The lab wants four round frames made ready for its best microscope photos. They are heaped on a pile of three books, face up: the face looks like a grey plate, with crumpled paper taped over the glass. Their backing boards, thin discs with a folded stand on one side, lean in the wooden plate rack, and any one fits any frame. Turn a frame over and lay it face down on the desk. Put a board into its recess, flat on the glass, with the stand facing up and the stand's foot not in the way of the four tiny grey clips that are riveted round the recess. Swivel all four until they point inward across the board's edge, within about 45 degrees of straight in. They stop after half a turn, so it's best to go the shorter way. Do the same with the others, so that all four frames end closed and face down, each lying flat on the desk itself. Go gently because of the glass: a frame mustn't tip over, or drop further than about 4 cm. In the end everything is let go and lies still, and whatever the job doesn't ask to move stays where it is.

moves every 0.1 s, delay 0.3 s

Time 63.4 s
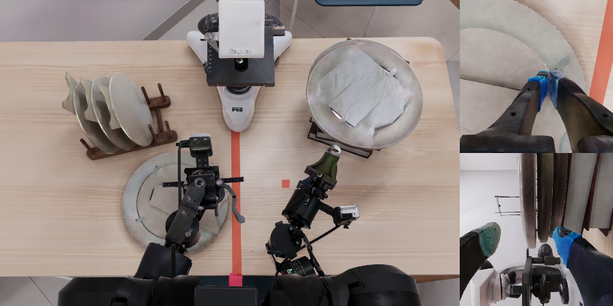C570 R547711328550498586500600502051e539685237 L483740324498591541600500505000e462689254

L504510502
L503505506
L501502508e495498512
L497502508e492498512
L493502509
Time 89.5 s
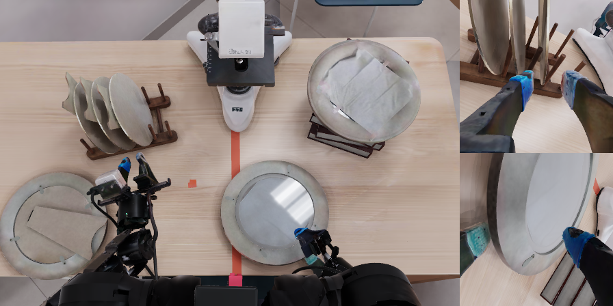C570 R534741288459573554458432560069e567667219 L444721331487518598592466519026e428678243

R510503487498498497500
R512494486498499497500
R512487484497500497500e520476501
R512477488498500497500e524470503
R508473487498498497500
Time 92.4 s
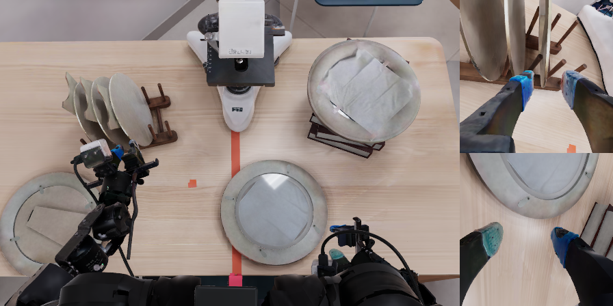C570 R549730289469579552492443582045e578655221 L442717337496542591592466520026e422672245

R516497514496517507492 L501500506500501500475e507506500
R516497514496517507488 L501500501500501500488e507506496
R517497513495518507491
R516497513495518507488e502504507
R516497513495518507492e506502510
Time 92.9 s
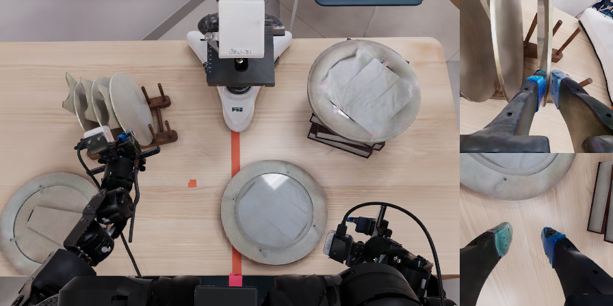C570 R558729295474581552527454585025e576658221 L442719343497542591592466519003e425676250

R517497513495516507491
R516497513495516507494
R518496513495517507490
R516496513496517508493e510497512
R517496512496517508500e514493514
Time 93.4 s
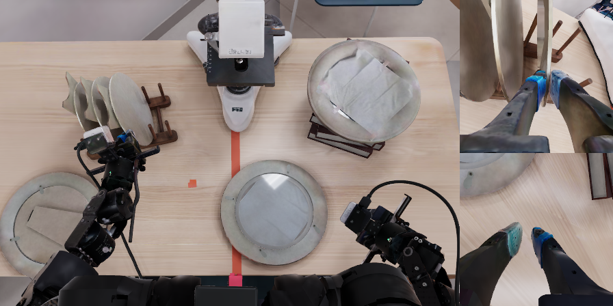C570 R565728300479584550555467577008e576661223 L442719343497542591592466519003e426677249

R519497510494515506500
R517498510494516507500 L496488500
R518496511495516507500 L492475500
R518494512495517507500e510494514 L492465500
R518495511495517507500e512492515 L494460502e492492493
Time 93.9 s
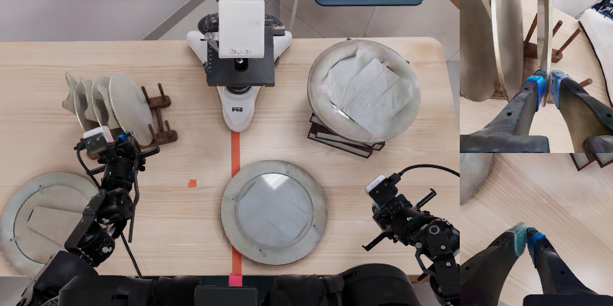C570 R573727304482586548579484559000e579661229 L442719343497542590592466519003e426676249

R512498507497509503500 L498473502e499498494
R507501503498506503500 L498476501
R506501502497507504500 L498478500
R507499504497507503500 L498475501
R505499504499505502500 L498480502
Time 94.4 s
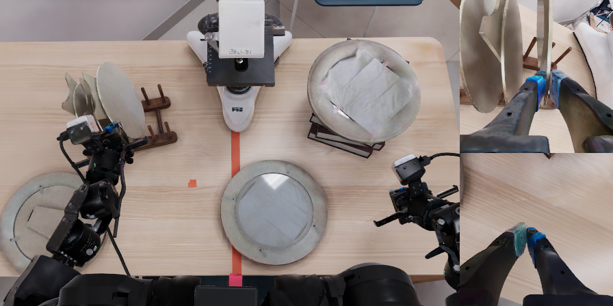C570 R581724309484587546592496539000e582661234 L438707343497544590592465520003e422673246

R502500502e505495504 L499484501e502502497
Re505493503 L499486500e504504497
L499485501
R499503497 L500488501
R499502498 L500489501
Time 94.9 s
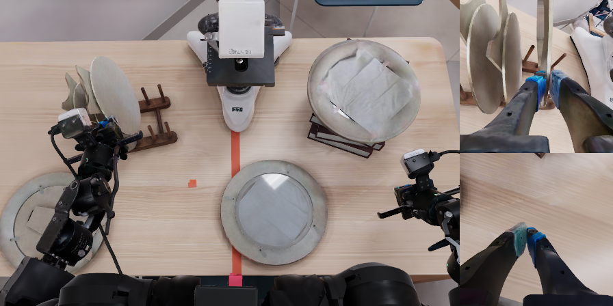C570 R583724311484588546595500532000e582660236 L437699342497544590592466520003e420671246

R499502499 L499489501
R499501499 L499488501
L499491501e504504499
L500494501e505505499
L501495501
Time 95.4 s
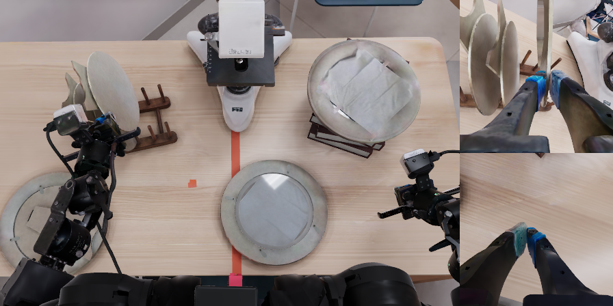C570 R583724310484588545595501532000e583659236 L437695342497544590592465520003e420671245

L502496501
L502496501
L501496501
L501497501
L500498501
hold
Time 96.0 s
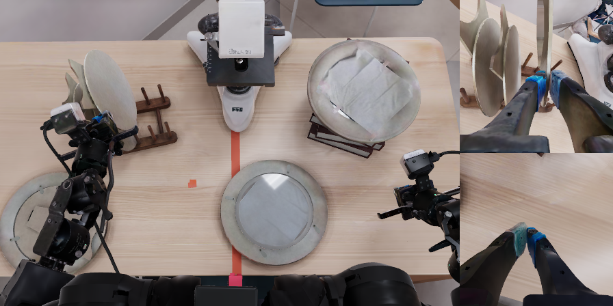C570 R583724310484588545595501532000e583659236 L437694342497544590592466520003e421672244

hold
L504498496504503503498
L507497492508506506498
L511501487509509509498
L511502485511510510498
L512503484511511510498
L512506483510512510498
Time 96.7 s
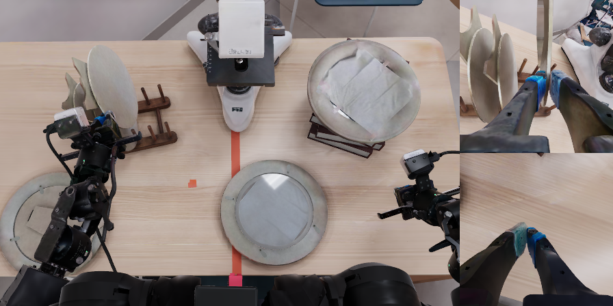C570 R583724310484588545595501532000e583659236 L439692341500533594595471510003e421671241

L511508482510512511498
L510512481509511511498
L510513480509511511498
L510513480509511511498
L509514480509511511498
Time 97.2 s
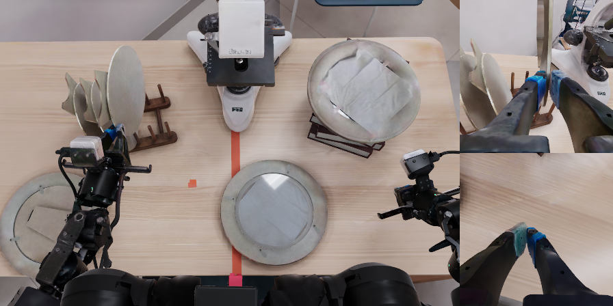C570 R583724310484588545595501532000e583659236 L446690333516511598598490485003e420668234

L508514480508512511498
L508514481508512511498
L508514481509512511498
L509514482509512510498
L509513484509512510498
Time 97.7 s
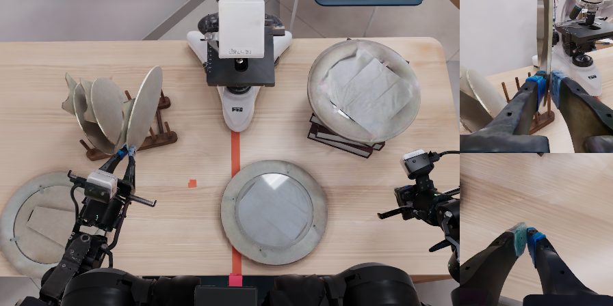C570 R583724310484588545595501532000e583659236 L451693325533497594594513467003e419666232

L509511486510512510498
L509511487510512510498
L511511489510512510498
L511510490510511510498
L512510492510512509498
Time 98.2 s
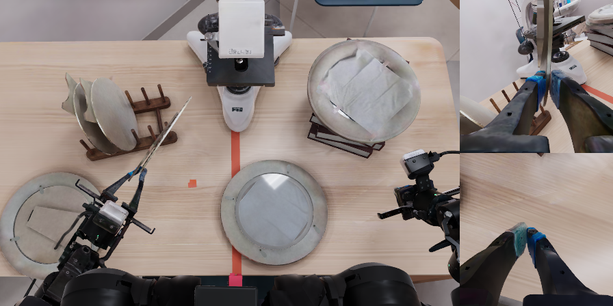C570 R583724310484588545595501532000e583659236 L457699315558489580577540450003e419667234

L513510493511512509498
L514510496511512509498
L515509496511512509498
L516509498511512509498
L516509499511512509498
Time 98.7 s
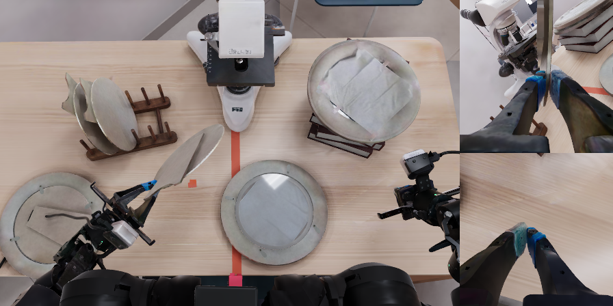C570 R583724310484588545595501532000e583659236 L464704309577486562556561444003e421671240

L517509500511512509498
L517508501512512509498
L518508502512512509498
L519508503511512509498
L519508504511513509498
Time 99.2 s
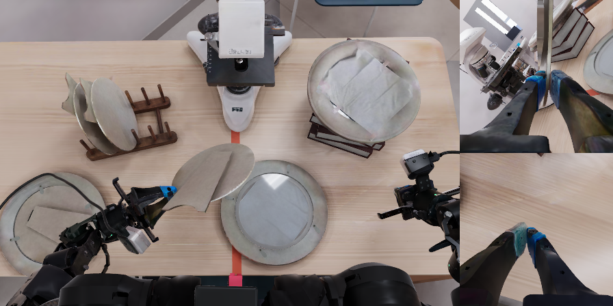C570 R583724310484588545595501532000e583659236 L473708307592491539530580448003e424674248

L519508504511513509498
L519508505512512509498
L520509504512512509498
L520509504511513508498
L519509504511513509498
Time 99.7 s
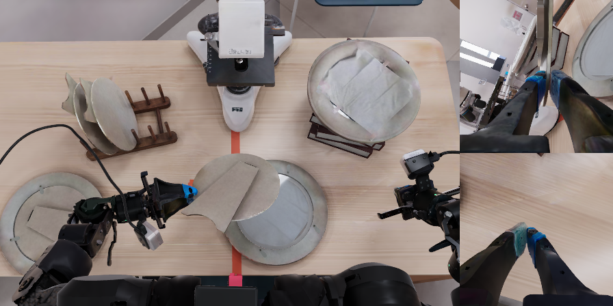C570 R583724310484588545595501532000e583659236 L482713308599502515504592461003e427677258

L519509504511513509498
L519509504511512509498
L519509505511512508498
L517509504510512508498
L511505504507507505498
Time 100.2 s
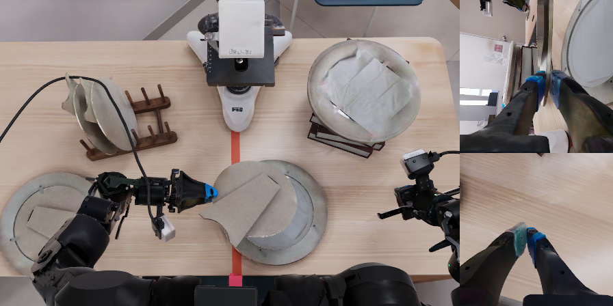C570 R583724310484588545595501532000e583659236 L492719308598518493481596482003e432677267

L510504504506506504498
L509506503506507505498e507495515
L511505504506507504498e508495515
L508504503505506503498
L507504503504504503498
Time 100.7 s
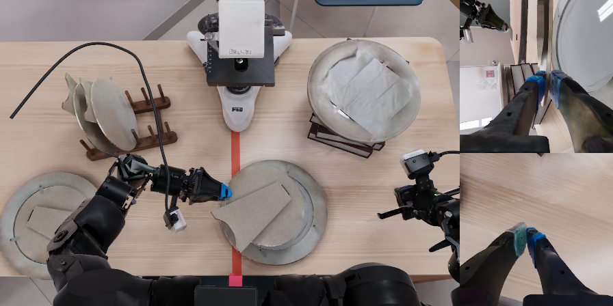C570 R583724310484588545595501532000e583659236 L498723308593530479469595498003e437677274

L506503503504504503498
L506503503504504503498
L507503503504504503498
L505502503503502501498
L502500503
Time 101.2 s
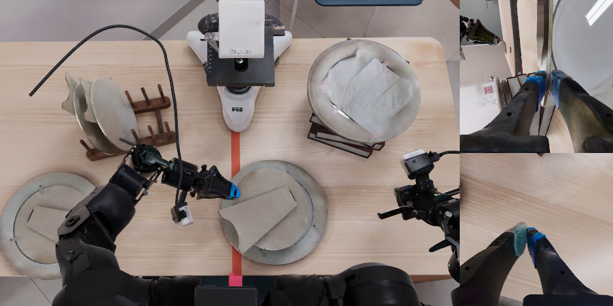C570 R583724310484588545595501532000e583659236 L501725308589537473464593508003e440675279

L500500502
hold
L499500502
L499501502
hold
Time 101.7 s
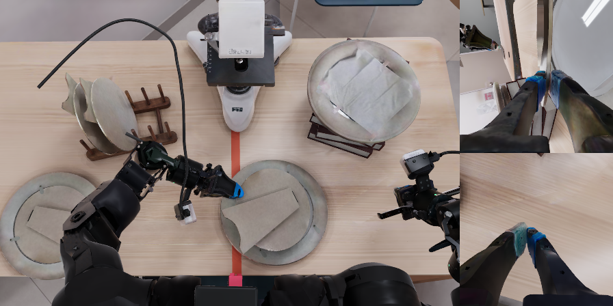C570 R583724310484588545595501532000e583659236 L503725309588539471463592512003e442675280

hold
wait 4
L502505504
L505511507
L505514505
L504515502
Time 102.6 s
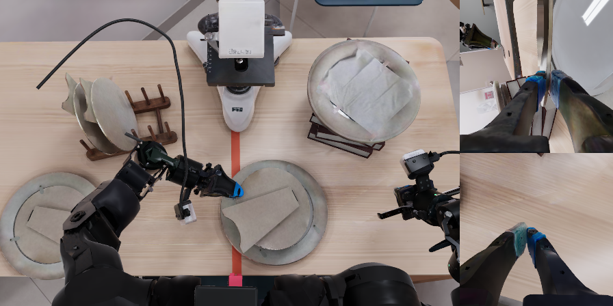C570 R583724310484588545595501532000e583659236 L502726310588539472463592512003e443675281

L503510500
L506504499
L504501499499500501524
L502500498499501501524
L501502497500501504537
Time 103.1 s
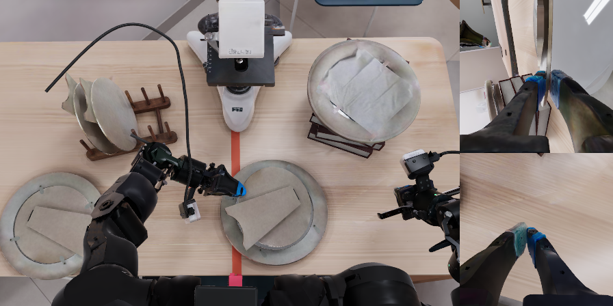C570 R583724310484588545595501532000e583659236 L504731311588539473463592512003e452675284

L501504497502501506523
L501508496503501511525
L501513494503501516515
L502511494505502517511
L502510494505502517500
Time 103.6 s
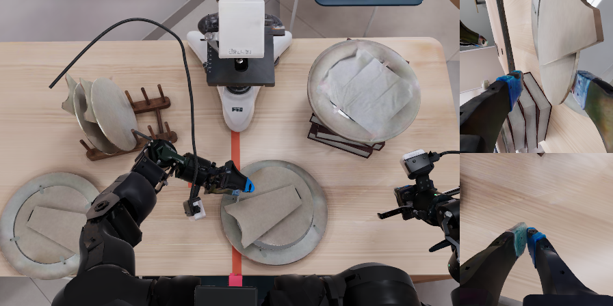C570 R583724310484588545595501532000e583659236 L506731312586545474457589514048e450675284

L502509495505502517500
L502508496505502517500
L498504499504501511500
L494501501503501506500
L488500503501501503500
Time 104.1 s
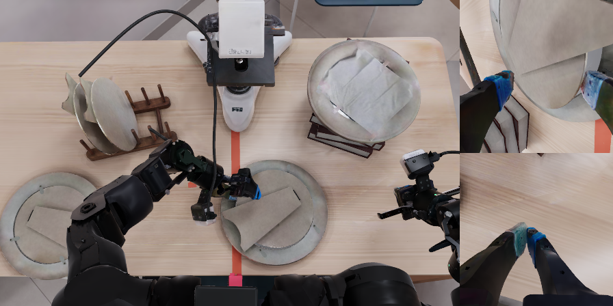C570 R583724310484588545595501532000e583659236 L506737311568570478432571520061e444674283

L487497504
L488485504
L489473503
L495479503e485489502
L498492502
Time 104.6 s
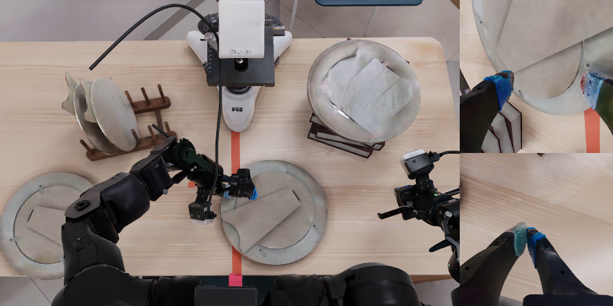C570 R583724310484588545595501532000e583659236 L503737311561576479427565522061e442672283

L498501499
L499502498
hold
hold
hold
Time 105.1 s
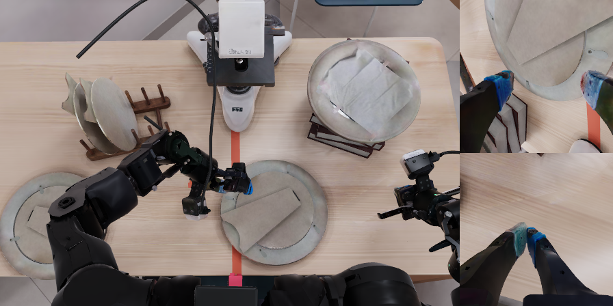C570 R583724310484588545595501532000e583659236 L501730312562576479428565523061e437669284

R487506505499498500500 L495500500498495498500
R474512509499496500500 L492499500497491496500
R475509509500496500500 L492499499497492497500
R473509509499497501500 L493498499497492496500
R469511511499497500500 L493497500496490494500
R462513513500495501500 L489499500495489494500
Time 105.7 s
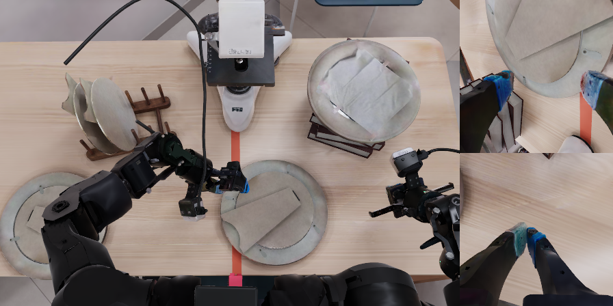C570 R578727312484589543594500535000e582662238 L499730313565574482428567517061e435669282

R474508509500497501500 L492500500497493496500
R475506509500497501500 L494498500498493496494
R471509511499497499500 L493497500497491494494
R462512512498496500500 L489498500495489494500
R475507509 L492499500497493496500
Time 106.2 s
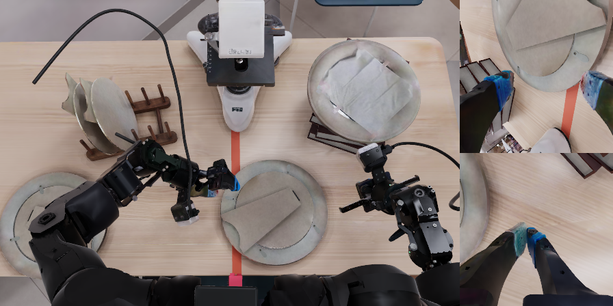C570 R566732316482590541592500539000e578668243 L495729313572568488431573502061e431670278

R476507510499497501500 L493498500498493496500
R472510512498497499500 L493497500497491494500
R463512514498496500500 L490498500496489494500
R475507510 L493499500497493496500
R478507511498498500500 L491498500496492495495
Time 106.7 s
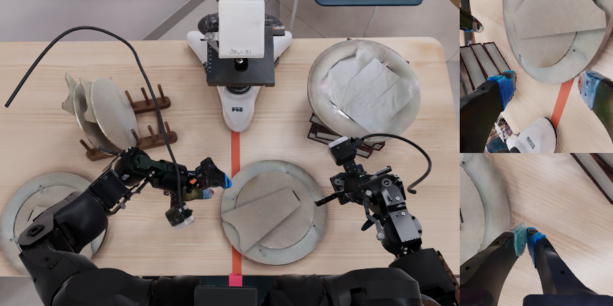C570 R553736320482591537590500544000e572674249 L491728313579561495439578488057e427670273

R474511514497498499500 L488496501495487492495
R474508512 L488499499496490495500
R487503505 L488499499496489495500
R498501502 L487495501495486492500
L483497499493484491494
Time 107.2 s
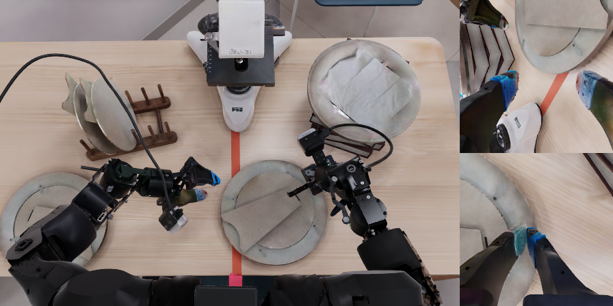C570 R540741326481592533588501548000e564679257 L486727313584553505450582472053e424670268

L481498500493483491494
R499499501 L482497500494483491494
L482497500494484492500
L482497499494484492500
L482497499494483491500
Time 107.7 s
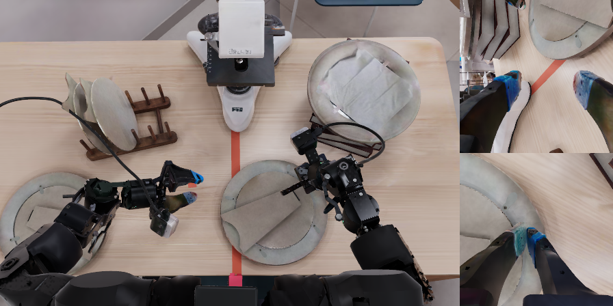C570 R538742326480592532587502548000e562680259 L479725314588541525475584451047e420669260

L482497499493483491495
L482497499493484492495
L481497499494484492494
L481497499494483492500
L481497499493483492495
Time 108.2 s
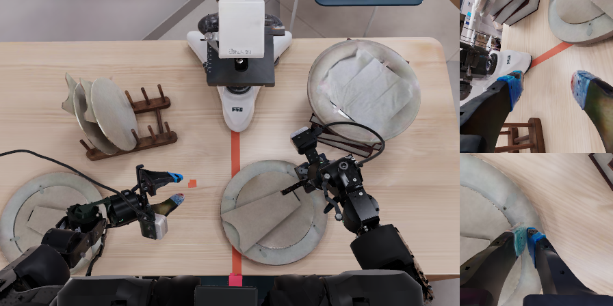C570 R538742326480592533587502548000e562680259 L471723314584533544501579439042e418668253

L482496499494484491500
L482497498494484491500e500498483
L481497498494483492500e500498483
L481497499494483491495
L482497498494484491495
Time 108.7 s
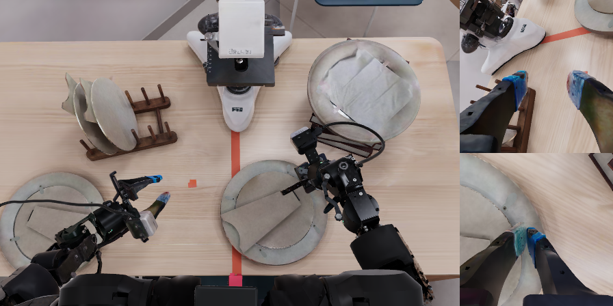C570 R538742326480593532587502548000e562680259 L462721314572527564532569435036e416666246

L481497498494484492494
L481496498494484492500
L481496498494484491495
L480496498494484491500
L480497498494484492500
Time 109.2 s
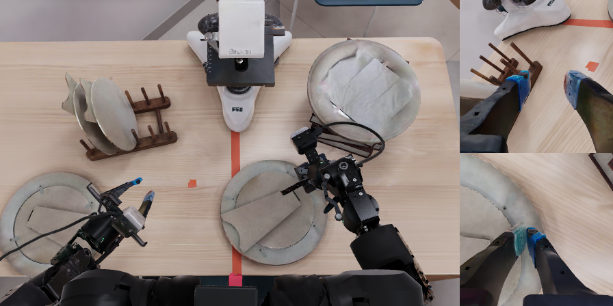C570 R538742326480593532587502548000e562680259 L453719314555525580560554442030e415664239

L480497498494483492500
L480496498494483491500
L480496497494484491500
L479496497494484492500
L479496497494484492500
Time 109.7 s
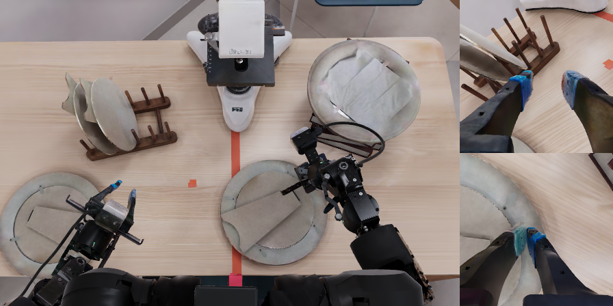C570 R538742326480593532587502548000e562680259 L442717313531528591585534460027e414660234

L480496497495484491500
L479496497495484491500
L478496497494484492500
L478496497494483492500
L479495497495484491500e502495490
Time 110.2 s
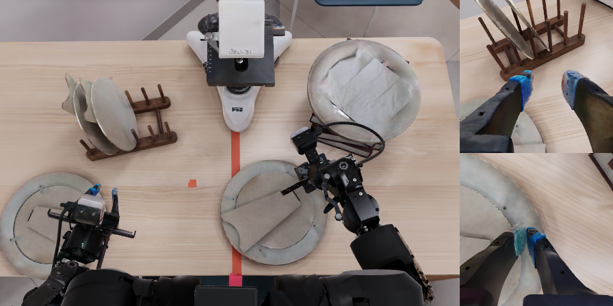C570 R538742326480593532587502548000e562680259 L432716312510535593598515484027e414656231

L479496496495484491500e503496489
L477495496495483491500
L479496495495484491500
L486497497497490495500
L488497497497492496500
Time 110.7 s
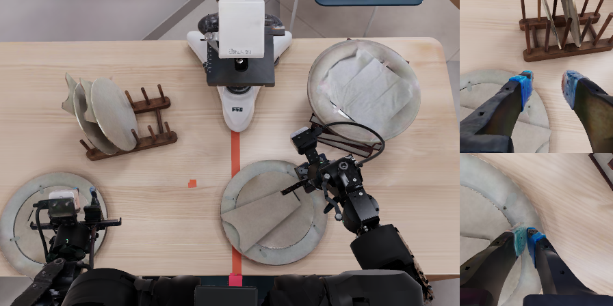C570 R538742326480593532587502548000e562680259 L422715311492544590600501509027e414654228

L487498497497491495500
L487497497497491496500
L490498498498493497500e507505490
L491498498498493497500e509508489
L490498498499493496500
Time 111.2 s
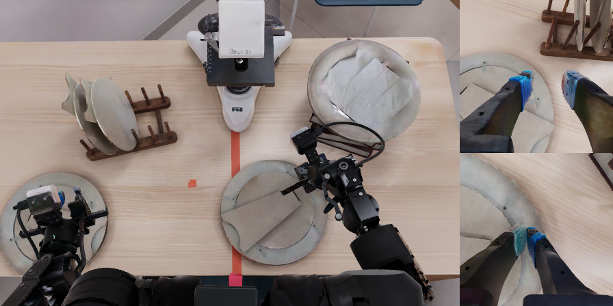C570 R538742326480593532587502548000e562680259 L415713309481551584596491527027e414652226

L490496499499494497500
L490497498498493497500
L494498498499495498500e507507493
L497499499e507507494
L498499500
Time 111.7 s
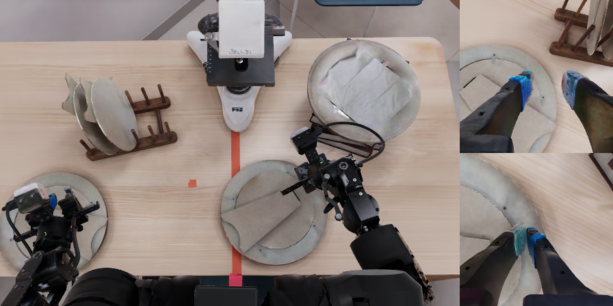C570 R538742326480593532587502548000e562680259 L411713309476556579591486538027e416654223

L498498502
L498498501
L498499501
hold
hold
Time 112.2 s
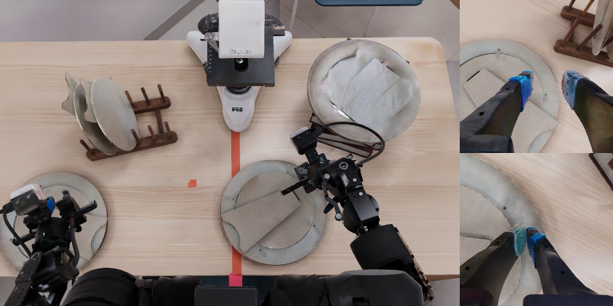C570 R538742326480593532587502548000e562680259 L411713308474557578590486541027e418655221

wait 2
R500502500500503500500
R500503501500507500500
R500505500500511500500
R499507499500513501500
R500508498499511501500
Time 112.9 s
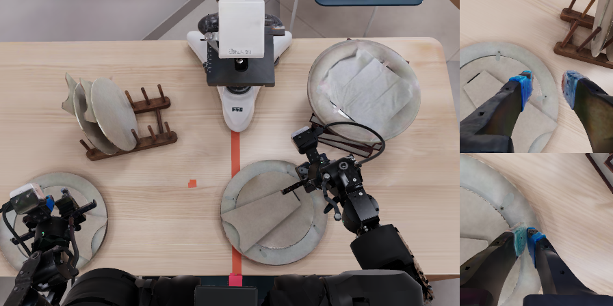C570 R539742327482593533589501546000e562680259 L410713308474557578590486540027e418655221

R500508497499508501500
R500508499500505500500
R500509498
R500507498
R500503498
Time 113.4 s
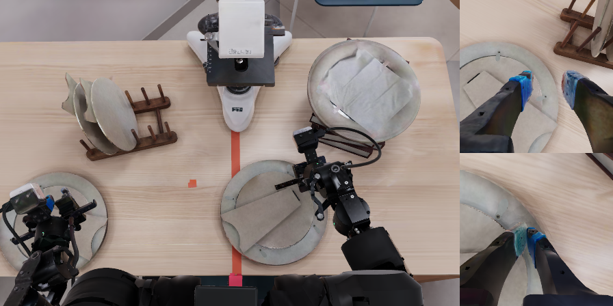C570 R538744327488592536595501531000e559682258 L410713308474557578590486540027e418655221

hold
hold
R499501499
hold
R499501499
R499501499
R499502499
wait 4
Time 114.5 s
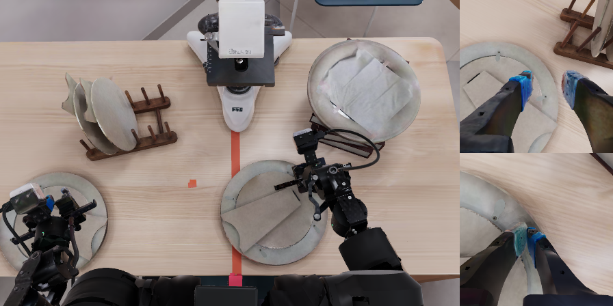C570 R538746327488592537595500530000e558682258 L410713308474557578590486540027e418655221

hold
R499500497
R498499495
R496499494
R495499494
R495499494
R494499494
R496498496
R497496498
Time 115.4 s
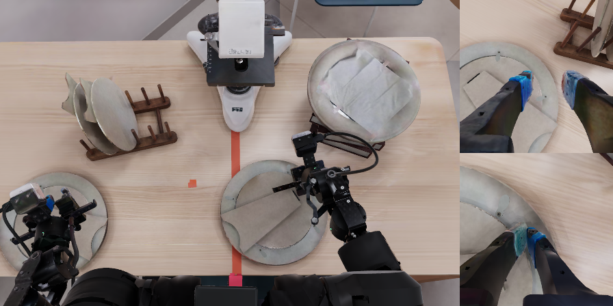C570 R538746325489592537596500529000e558683257 L410713308474557578590486540026e418655221

R499489500
R501481504
R501484506
R504491506
R503495504
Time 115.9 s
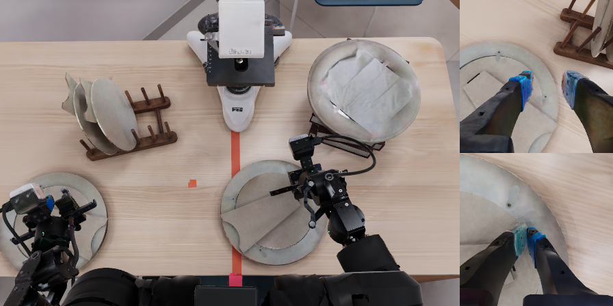C570 R535743323487593534595502530000e558683255 L410713308474557578590486540026e418655221

R503496504
R503496504
R503496504
R502496504
R501498502
hold
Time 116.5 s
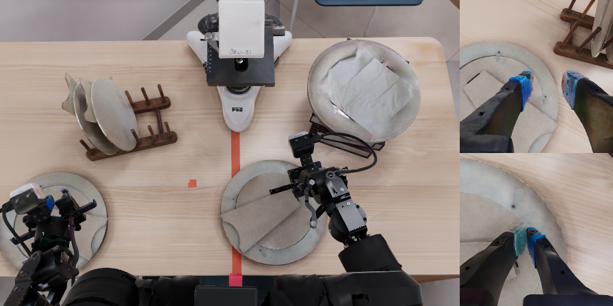C570 R536742323488593535595501530000e558682255 L410713308474557578590486540026e418655221

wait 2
R498500511500502500500
R496501521500505500500
R495506517500504501500
R495512506
R498514499
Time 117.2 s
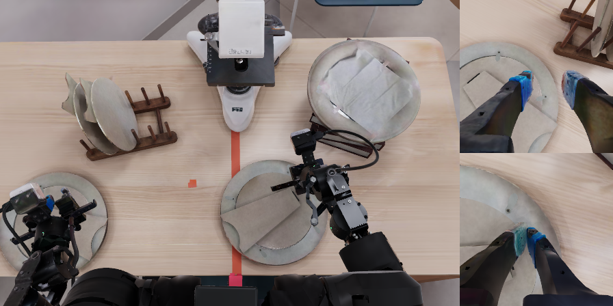C570 R537741328490592537597500526000e558682257 L410713308474557578590486540026e418655221

R497512497
R493507501
R489504505
R486502506
R485503503
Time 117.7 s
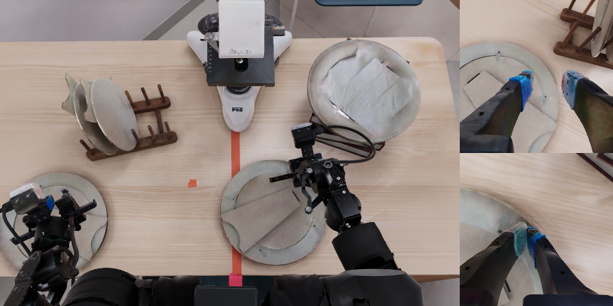C570 R537746329490593536597501524000e555683261 L410713308474557578590486540026e418655221

R485503499
R483503496
R483503494
R482502494
R484502491
